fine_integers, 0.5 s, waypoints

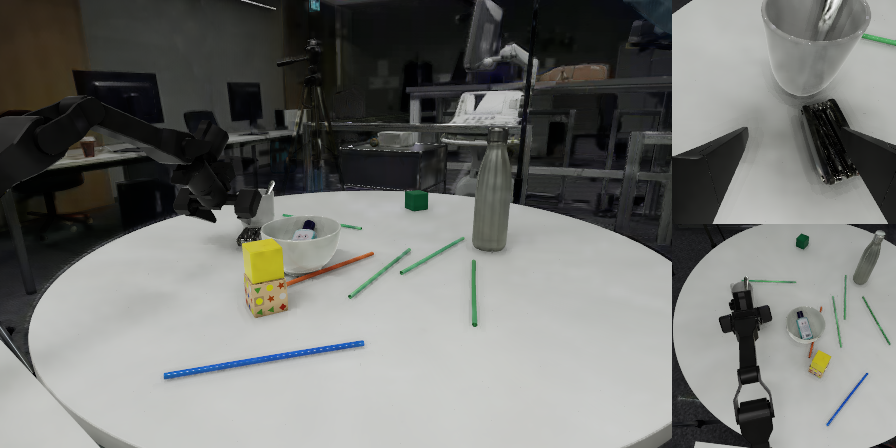R 613 202 56, 61 27 -74, 41 -91 0, 84. Camera 52 -571 313, 74 61 -28, 63 -78 -3
61347,20247,5644,-27417,-5846,-10523,8436

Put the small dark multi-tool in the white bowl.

62827,16798,5939,-27535,-5879,-10334,8333
